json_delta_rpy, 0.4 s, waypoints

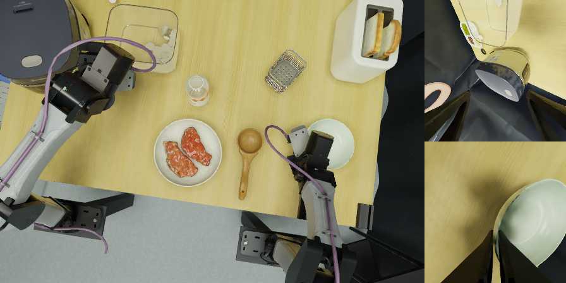R 290 -374 29, 32 -17 -93, 47 -82 31, 8. L 403 231 273, 53 47 -70, -82 10 -56, 89. Camera 186 -96 1052, 10 1 -100, 15 -99 0

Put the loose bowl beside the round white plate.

{"right": {"position": {"x": 3.1, "y": 7.7, "z": 37.7}, "rotation": {"roll": 2.5, "pitch": 0.8, "yaw": 1.1}, "grip": 0.00}, "left": {"position": {"x": -0.7, "y": 1.6, "z": 1.8}, "rotation": {"roll": -0.4, "pitch": -0.4, "yaw": 0.4}}}
